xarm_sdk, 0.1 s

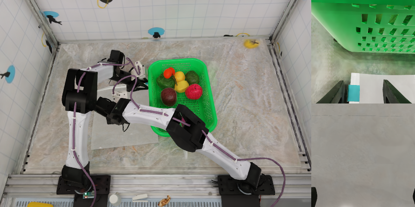R 307 171 17, 52 6 -85, 14 -99 1, 96. L 461 80 15, 6 -80 -59, -100 -9 3, 35. Camera -177 -10 947, 50 4 -87, 1 -100 -4
right.set_servo_cartesian([306.6, 171.1, 16.8, 179.4, -31.8, 8.1])
right.set_gripper_position(850)
left.set_servo_cartesian([460.8, 79.6, 14.9, 177.0, -53.6, -82.3])
left.set_gripper_position(310)

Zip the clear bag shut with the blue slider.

right.set_servo_cartesian([301.7, 168.7, 2.0, 178.9, -31.6, 8.9])
left.set_servo_cartesian([467.7, 78.0, 9.7, 178.8, -53.6, -82.2])
left.set_gripper_position(300)
